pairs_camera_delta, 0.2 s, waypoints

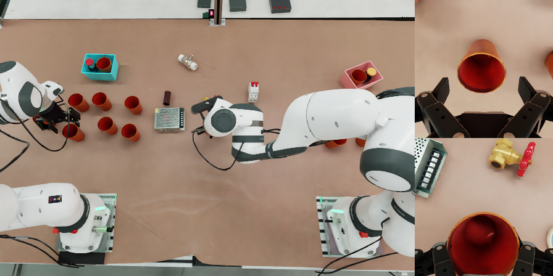R 15 -51 1049, -10 -2 99, 92 -37 9, 66. L -584 -38 1040, 6 49 87, 95 -29 10, 89. Camera 1061, -1 -32 -95

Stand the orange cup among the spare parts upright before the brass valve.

R: position x=-6 y=+1 z=+0 rotation rx=+0.4 ry=-2.0 rz=+0.1 grip=-39 | L: position x=-3 y=+2 z=+0 rotation rx=+0.5 ry=+0.4 rz=+0.3
